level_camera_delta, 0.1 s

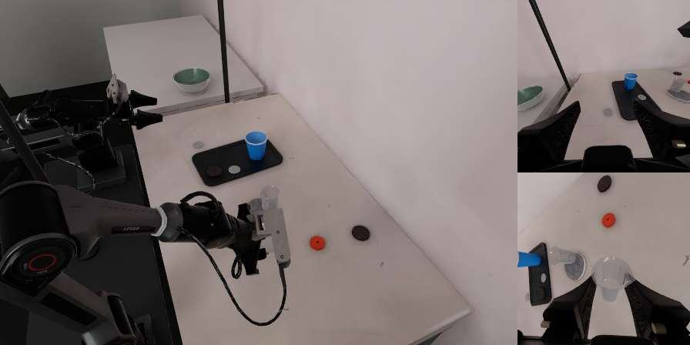R 6 617 426, 39 83 40, 14 38 -92, 44. L -310 537 840, 89 26 37, 39 0 -92, 94. Camera 702, 0 69 73, 100 0 0

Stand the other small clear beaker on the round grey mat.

R518477534504487474486 L500500500
